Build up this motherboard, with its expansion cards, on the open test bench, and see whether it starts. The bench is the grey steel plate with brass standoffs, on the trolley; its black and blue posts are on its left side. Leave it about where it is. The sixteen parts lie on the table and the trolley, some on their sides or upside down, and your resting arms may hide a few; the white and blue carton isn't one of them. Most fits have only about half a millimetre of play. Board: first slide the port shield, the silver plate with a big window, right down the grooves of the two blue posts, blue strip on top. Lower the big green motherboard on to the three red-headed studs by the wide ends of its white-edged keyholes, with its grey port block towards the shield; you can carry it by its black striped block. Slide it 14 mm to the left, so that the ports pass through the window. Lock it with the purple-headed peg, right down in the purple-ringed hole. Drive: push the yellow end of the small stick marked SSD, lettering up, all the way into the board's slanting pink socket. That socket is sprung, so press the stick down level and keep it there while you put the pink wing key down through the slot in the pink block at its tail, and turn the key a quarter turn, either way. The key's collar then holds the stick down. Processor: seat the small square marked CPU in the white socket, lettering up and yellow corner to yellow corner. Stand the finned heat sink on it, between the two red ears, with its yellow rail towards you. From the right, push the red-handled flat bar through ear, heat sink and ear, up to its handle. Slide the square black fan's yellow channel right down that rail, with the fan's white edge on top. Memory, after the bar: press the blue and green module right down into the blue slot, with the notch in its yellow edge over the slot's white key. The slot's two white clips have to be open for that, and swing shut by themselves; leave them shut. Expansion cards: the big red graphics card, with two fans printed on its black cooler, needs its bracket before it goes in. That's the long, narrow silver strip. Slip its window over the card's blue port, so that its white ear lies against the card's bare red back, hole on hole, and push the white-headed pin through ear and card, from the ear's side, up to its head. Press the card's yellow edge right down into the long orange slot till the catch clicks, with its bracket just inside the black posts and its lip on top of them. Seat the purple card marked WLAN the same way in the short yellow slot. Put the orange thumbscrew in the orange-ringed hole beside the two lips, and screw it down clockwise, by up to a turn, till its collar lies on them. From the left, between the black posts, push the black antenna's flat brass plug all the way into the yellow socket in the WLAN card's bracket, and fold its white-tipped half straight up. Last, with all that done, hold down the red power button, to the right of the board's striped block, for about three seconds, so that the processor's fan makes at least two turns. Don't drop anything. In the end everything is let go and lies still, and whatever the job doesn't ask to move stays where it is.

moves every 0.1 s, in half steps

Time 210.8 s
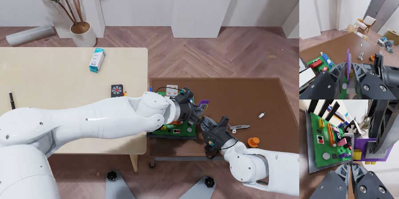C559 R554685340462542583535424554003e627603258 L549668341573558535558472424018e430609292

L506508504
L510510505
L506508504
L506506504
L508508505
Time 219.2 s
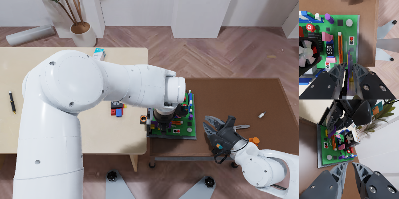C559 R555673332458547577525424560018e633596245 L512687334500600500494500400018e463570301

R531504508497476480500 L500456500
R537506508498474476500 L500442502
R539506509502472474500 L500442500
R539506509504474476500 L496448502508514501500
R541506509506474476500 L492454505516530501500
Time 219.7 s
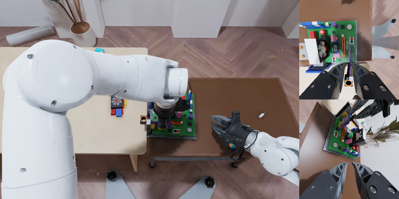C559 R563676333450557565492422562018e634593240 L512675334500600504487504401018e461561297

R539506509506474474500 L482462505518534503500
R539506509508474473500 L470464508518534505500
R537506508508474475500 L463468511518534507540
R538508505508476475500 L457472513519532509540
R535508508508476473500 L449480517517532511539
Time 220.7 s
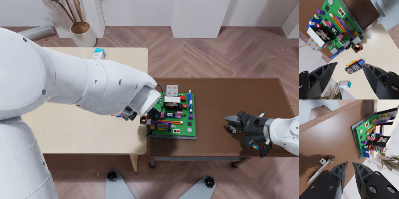C559 R579680335455574549431436534018e634591241 L489668345498592539430526434070e451548288

R514504505503486484500e500506504 L459514511509516509500
R510510499499488484500 L459520511507514510500
R514518495497480478500 L453528523513524513500
R510508501499484484500 L457528513509518511500
R510506505499486482500 L461534511507516512500e495520512
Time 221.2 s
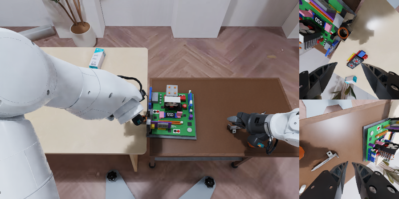C559 R583683336461581543418448523018e633590244 L479673351497588548417525450070e451550289

R510510501496480476500 L455540523513522515500e497528518
R506506504497484482500 L459536515509516511500
R506506504495484482500 L461538515509516513500
R508510501492480476500 L460544527513522517500
R504506506497486482500 L467540514507516514500
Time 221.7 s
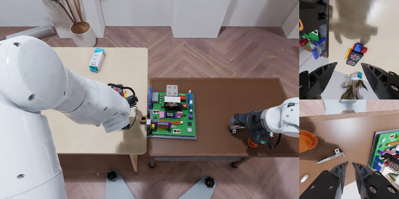C559 R585685336471590534407466512018e631588250 L469682356496581558407518468070e453557294

R504508504493484482500 L469540516509516515500
R506512500488480477500 L470542528515522519500
R502504506493486482500 L475536512507516514500
R500506504491488483500 L481530513507514514500
R504512500487486479500e480500537 L486528523511518517500
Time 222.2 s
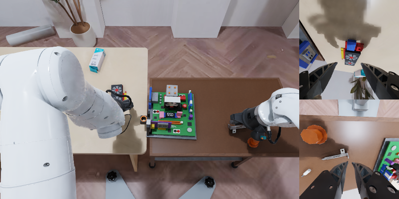C559 R587688336484596522401483502018e628585259 L464690362496574567401508485070e458565299

R498506502491486485500e484500531 L487528513509514515500
R498512498491488487500 L493522513505508510500
R502514496487488485500 L497520514502506506500
R498510498489490487500 L497518514502504506500
R500508498493492490500 L497514510502504504500
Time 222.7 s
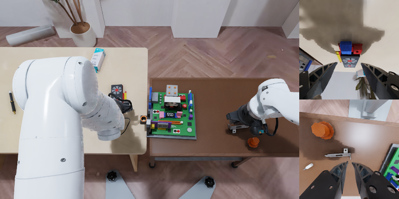C559 R587689337494599513400495493018e623584266 L463695366495571570400501492070e461572302

R498514496494494494500 L498506504
R500518498494496494500
R500522494494496494500
R498522494494496494500
R498516494496498496500e483490519
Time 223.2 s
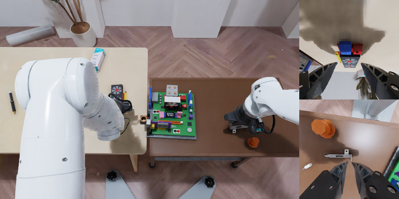C559 R587692337498600509401499490018e620584270 L462695366495571570400500493070e462573302

R498510494e489490513
hold
hold
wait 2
L499510508
L497518516502498500500
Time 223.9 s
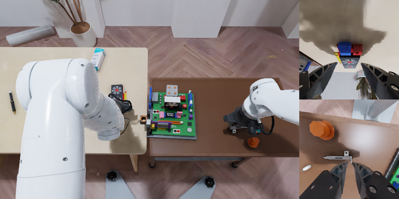C559 R587693336499600509401500490018e619583272 L462696367495571570400500493070e462574302

L497518518
L499514514
L501512514
L501512512
L501508510
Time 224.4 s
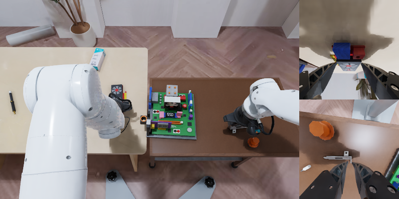C559 R587693336499600508401500490018e619583272 L461700370494570571400500492070e462578303

L501508510
L501508512
L503508508
L502504504500500500460
L502500502500500500460
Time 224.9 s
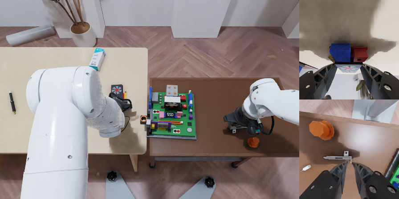C559 R587693336499600508401500490018e619583272 L461701372494570571400500492055e462580303

L502498502500500500460
L502500502500500500460
L502500502500500500460
L500500502500500500460
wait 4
R500514502
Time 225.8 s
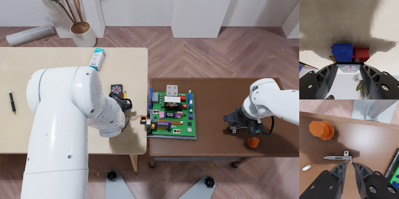C559 R587693337499600509401500489018e618584272 L461701372494570571400500492053e462580303

R500524502498498500500
R502528498
R502526496
R502524496
R502522496
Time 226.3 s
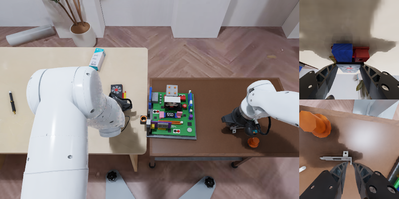C559 R587697337499600508401500488018e617585274 L461701372494570571400500492053e462580303

R502516496
R502518496e491498509
R502520496e489498511
R506512496
R504504502500500500481
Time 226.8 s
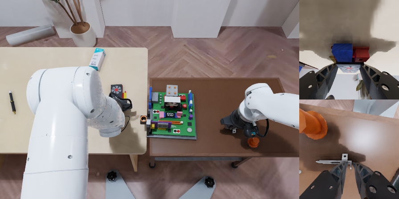C559 R586701337499600508401499488012e615586276 L461701372494570571400500492053e462580303

R502502502500500500481
R502502500500500500493
hold
hold
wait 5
R502480498
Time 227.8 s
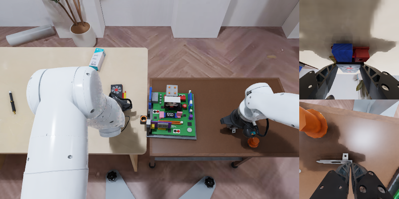C559 R587700337498600508401499488002e616585275 L461701372494570571400500492053e462580303

R502458498
R492442505508492501498
R484440507516482503498
R462428505522474505498 L500478500
R444414506526470504498 L500456500
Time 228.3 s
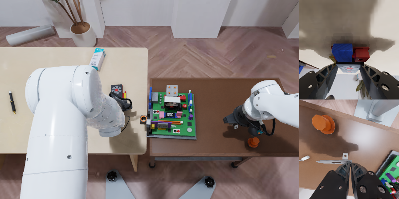C559 R583687337496598518403501474003e620580269 L462700371495571570400500493053e461579303

R438420504520476505498 L502452504500500494490
R444430504516482503498 L502462504497500486490
R448436505516484501498 L500468502495500482490
R466456504510490501498 L500474502497500488490
R464456504510490501498 L506472504495500488490
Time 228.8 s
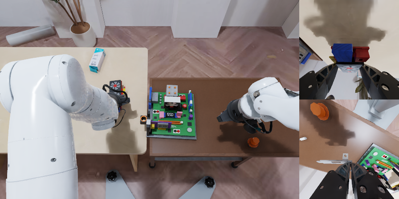C559 R571673337491595529408503461003e623575264 L462692371502574567401510492053e456570300

R456448505512488499498 L512470499491500481490
R446440504514486499498 L510460505493500478490
R462458503510490499498 L504470506497500486490
R460458503510490499498 L510470503495500486490
R452450505510488499498e486470503 L516466499491500481490
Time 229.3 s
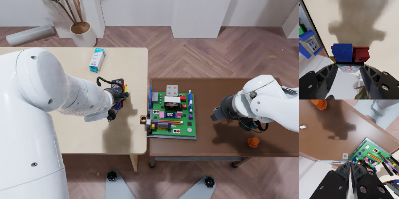C559 R561662338488593536412507453003e622571263 L465686371514578561404525491053e449564297

R442440504512486499498e482464505 L516456505491498479490
R464456504510490499498 L510468505495498486490
R462458503510490499498 L515468507495500486490
R452450503512490499498 L520464503491500481490
R442442504514488499498 L523454509491498479490
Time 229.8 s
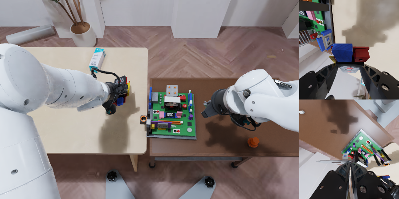C559 R549651338485589543416512446003e618565265 L469678370526580553409539487053e444560293

R462460503510490497498 L515466509495500486490
R460460503508490497498 L519468509495500488490e479494487
R450452503510490497498 L524466502489500483490
R442442504514488497498 L530456506489500479490
R460460501510490497498 L519468509495498486490
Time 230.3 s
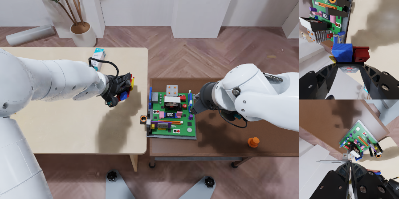C559 R538641339483586549421518441003e614560267 L474671370537581546415550482053e439558291

R462462501510490497498 L521470509495498488490
R452454503512490497498 L528468502489500485490
R440444504516488497498 L532458506487500481490
R460460503512490497498 L520470507491500487490
R460462501510490497498 L522472507493500488490
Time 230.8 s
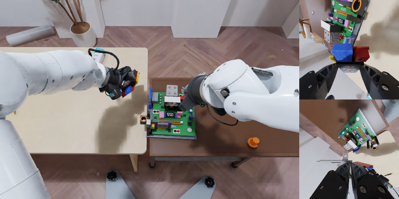C559 R528631340480581555427525437003e608555269 L480665370548579538422558476053e438558290

R450454503514488495498 L532470502487500485490
R440446506518486495498 L538466505485500483490
R462462505512492497498 L524478506491498491490
R460462505514490495498 L528480504491500489490
R450454507520486493498 L540474499485500485490
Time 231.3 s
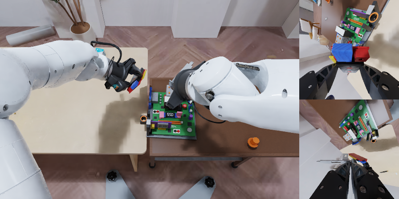C559 R516622341478575562434536433003e602551271 L488658370557577528430564468053e439559291

R440448508522484493498 L544470503483500483490
R447456512523484490498 L554468502481500481490e507520514
R451462513529480490498 L560468502477500480490e509528517
R468476508520486493498e487500511 L546476501485502485490
R486498505516490493498e497510510 L544478503485502487490
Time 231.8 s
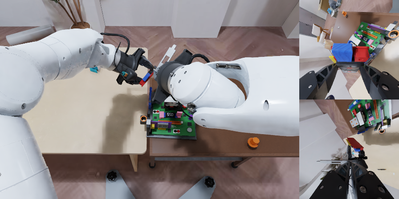C559 R506613344474563573447554435003e596548273 L501651369569571514440567456053e442563294

R493512513519488491498 L558474500475500484490
R496518504512490493498 L546478503483500487490e505532516
R507530508 L538484503487502491490e495536512
R515540517 L542480501483500487490
R515532513 L548478503483502487490
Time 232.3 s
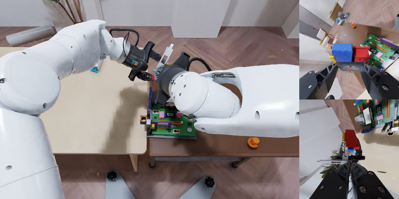C559 R506618347472558576453560436003e596551276 L513646369577564502447564444053e445570298

R506512504 L538484501485502491490
L522492503494500494490e492530507
L520492503494500496490e488532505
L524486500491500493490
L526486502491500493490
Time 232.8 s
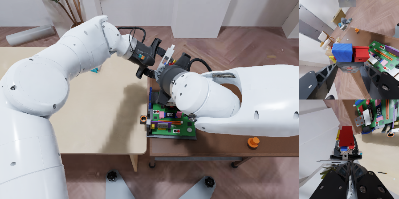C559 R507619348472559576452560436003e596551276 L519644369580560496450562439053e446577300

L514494501
L510494501498500498490
L512492501496502496490e496524502
L516492501494500496490e498530504
L516492503494498494490
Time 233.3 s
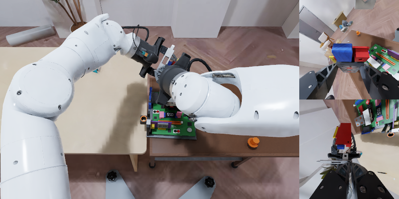C559 R507619348472559576452560436003e596551276 L522643369581558492451560436053e447582301

L516492501496500496490
L512494501
L506496500
Le496510500
Le496510500
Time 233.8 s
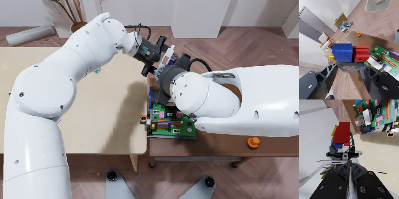C559 R507619348472559576452560436003e596551276 L524642369581558492451559436053e448583302

hold
hold
hold
hold
hold
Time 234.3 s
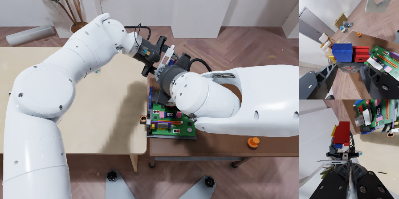C559 R507619348472559576452560436003e596552276 L524642369582557491452559436053e448584302

hold
hold
hold
R504510506
R509518511
R511520509
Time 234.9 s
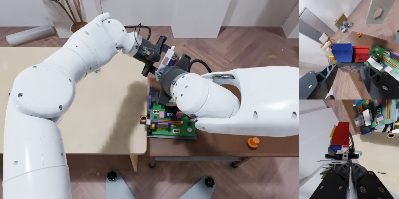C559 R508621349472559576452560436003e596553277 L524641369582557492452560436053e448584302

R509514509
R507512510
R509512509
R509514509
R507514510
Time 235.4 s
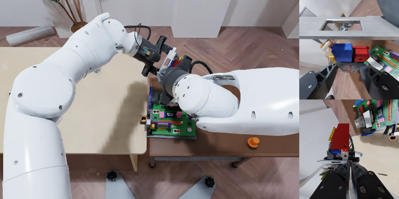C559 R509624350472559576452560436003e597554277 L524641369582557492452560436053e448584302

R507512510
R504506506
R502502504
hold
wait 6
R504500502
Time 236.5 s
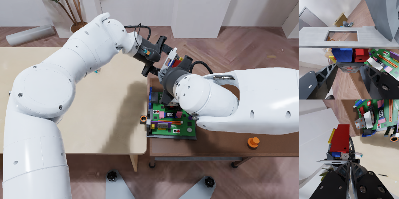C559 R510626351472559576452560436003e597555278 L524641369582557492452560436053e448584302

R508500503498502500498
R508504503
R506504506
R504508506
R504506506
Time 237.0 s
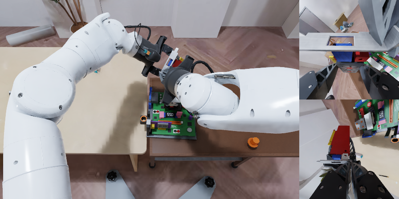C559 R511627352473559576452560436003e597555278 L524641369582557492452560436053e448584302

R504506504
R502506504
R502504502
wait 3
R500500502
R502502502
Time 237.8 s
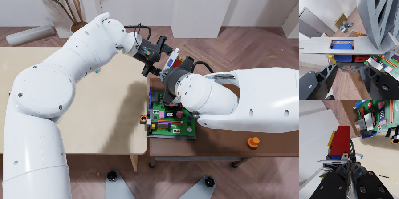C559 R511628353473559576452560436003e597556278 L524641369582557492452560436053e448584302

R502504502
R502506502
R502506504
R504506506
R504506504
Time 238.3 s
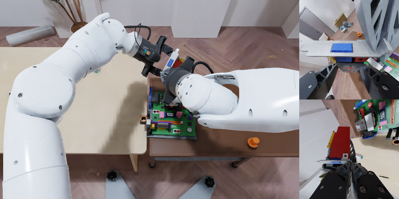C559 R512629354473559576452560436003e597556279 L524642369582557492452559436053e448584302

R504508504
R502506504
R502506502
R502504502
R502504502
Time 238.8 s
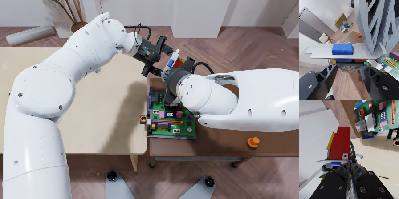C559 R513630354473559576452560436003e598557279 L524642369582557491452559436053e448584302

hold
hold
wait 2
R500500500500500500514
R500500500500500500509
R505488484500500500505
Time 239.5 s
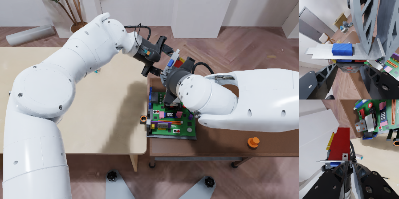C559 R513630354473560576451559436012e598557279 L524642369582557492452559436053e448584302

R512474467
R514468467496506504500
R512470473493514509500
R521482481489522511500
R527490482487526513500
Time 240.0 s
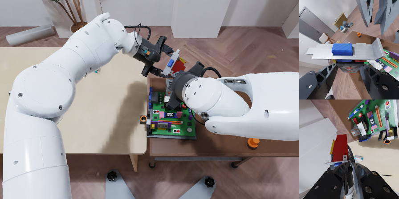C559 R518627347478565573439550438011e602556275 L524642369582557491452559436053e448584302

R539502485487530515516
R547508487487530515516
R555518490487528513509
R562524492487528513500
R542518493493518509500e527524490
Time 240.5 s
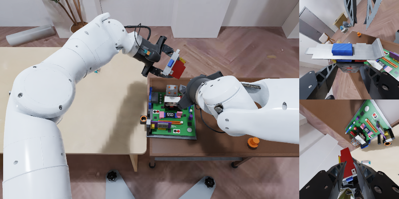C559 R531631345489571570420535451026e609559271 L524642369582557491452559436053e448584302

R542522493492518507500e528528492
R554530492491522509500
R552528495491520509500
R554532494493520509500
R558534496493522509500
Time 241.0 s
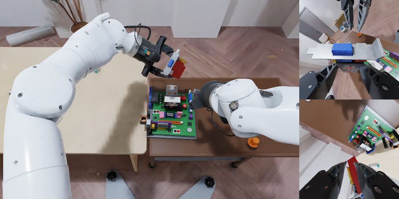C559 R544638344495575566410525465026e616565268 L524642369582557491452559436053e448584302

R562538494490522507500
R562538496492522507500
R564538498492524507500
R564540498492524507500
R540524499496514504500e519528487
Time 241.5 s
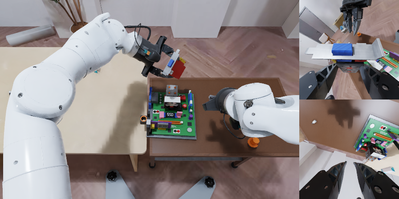C559 R559647343503579561403518482026e622570263 L524642369582557491452559436053e448584302

R540526499496514504500e519530487
R550532501496520506500
R564540502494524506500
R540526499496514504500
R540526501498514504500
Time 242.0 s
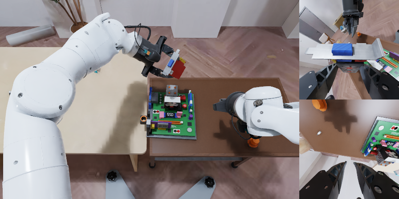C559 R571655343508581558401513496026e626576260 L524642369582557491452559436053e448584302

R552532501496518504500
R564542500494522504500
R538526501498514504500
R538526499498514504500
R552534503496520504500
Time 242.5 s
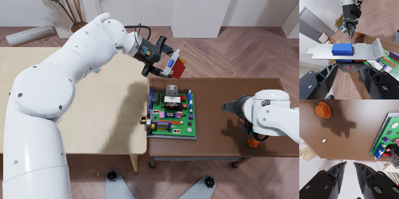C559 R581662343513583555401509509026e628579257 L524642369582557491452559436053e448584302

R564542502496524504500
R538526501498516502500e506520494
R538528499496516502500e506520496
R548534503498520504500
R562542504498526506500
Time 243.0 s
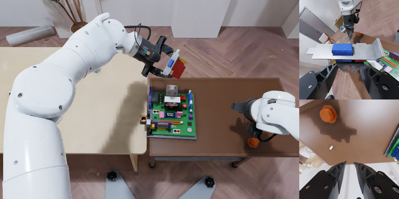C559 R596671344520585549404506529026e629584256 L524642369582557491452559436053e448584302

R560546502496526504500
R560544502496528504500
R550540503498524504500
R551540507500526502500
R553544507498530502500
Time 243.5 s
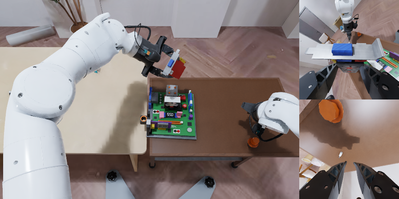C559 R611682345528586542414503552026e628588258 L524642369582557491452559436053e448584302

R538532503498522502500
R532528506500522502500
R531530508502526502500
R528526506500522502500
R520522505500520502500e491522515
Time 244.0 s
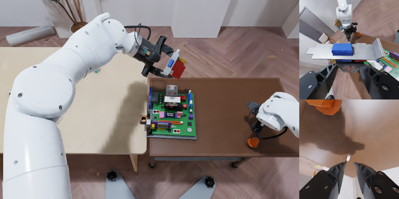C559 R620690346535587535427501569026e626591262 L524642369582557491452559436053e448584302

R516518507502522500500
R510520505500520500500
R504512506500512500500
R502508506500506500500
R502510506500504500500
